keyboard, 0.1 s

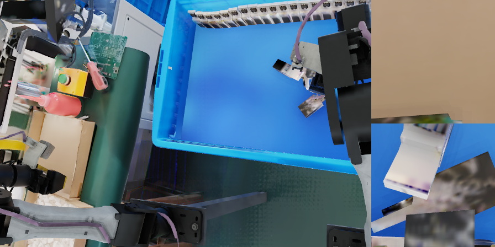R -85 830 230, -53 83 18, 33 1 94, 53. L -790 676 -18, 1 100 -1, 96 -2 -26, 80. Camera 882, -47 87 14, 88 47 0

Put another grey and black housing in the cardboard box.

R> x40 L> a1 s2 x14
